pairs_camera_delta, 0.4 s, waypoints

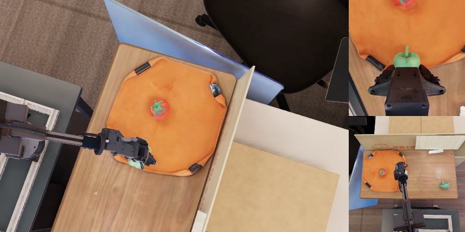R -91 104 1246, 2 17 98, 91 41 -9, 42. Camera 1293, -1 -18 -98

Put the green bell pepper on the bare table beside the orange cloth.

position x=-84 y=+53 z=-12 rotation rx=+0.5 ry=+6.5 rz=+33.6 grip=-5
